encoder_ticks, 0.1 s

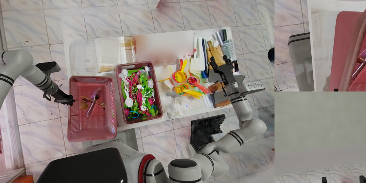R joints -12 86 -35 -61 -78 -68 106, 344 -618 298, 96 -2 -29, -2 -100 1, 63. L joints -72 -98 148 24 65 94 -186, 260 135 95, -51 -20 -84, -8 -96 28, 7. Camera 232 -88 866, 4 -18 -98, -18 -97 17
1916,3027,1645,1355,1165,1272,3256,63,1233,936,3726,2323,2792,3112,-66,7

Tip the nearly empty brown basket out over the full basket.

1916,3027,1645,1355,1165,1272,3256,63,1222,900,3731,2248,2796,3124,-30,0
